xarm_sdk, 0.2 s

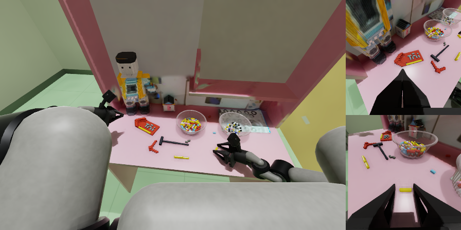R 399 -152 21, 58 69 -44, 77 -64 0, 41. L 515 311 136, 53 -58 -61, -74 -67 -1, 0. Base. Camera 65 59 594, 70 1 -71, 0 -100 -1
right.set_servo_cartesian([399.1, -151.7, 20.8, -179.5, -64.1, 49.5])
right.set_gripper_position(386)
left.set_servo_cartesian([514.5, 310.6, 136.2, -179.5, -52.1, -48.3])
left.set_gripper_position(0)
base.move(0.0, 0.0, 0.0)

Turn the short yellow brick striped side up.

right.set_servo_cartesian([402.6, -153.2, 18.2, -180.0, -64.2, 49.7])
right.set_gripper_position(387)
left.set_servo_cartesian([514.6, 310.6, 136.0, -179.5, -52.1, -48.3])
